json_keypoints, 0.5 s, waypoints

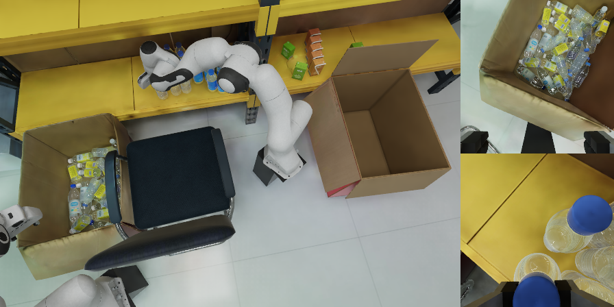R 682 -263 551, 20 3 -98, 16 -99 0, 29. L 325 534 689, -2 1 -100, -1 -100 -1, 78. Camera -223 -28 1734, 26 -22 -94, -63 -77 0
{"right": {"points": [657.8, -266.7, 668.2, 678.2, -238.6, 550.7, 686.0, -287.1, 550.7]}, "left": {"points": [326.6, 532.0, 808.7, 324.1, 484.6, 688.1, 325.5, 582.6, 689.3]}}

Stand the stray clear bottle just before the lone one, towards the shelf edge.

{"right": {"points": [656.7, -267.7, 668.1, 675.6, -229.7, 550.7, 686.5, -298.0, 550.7]}}
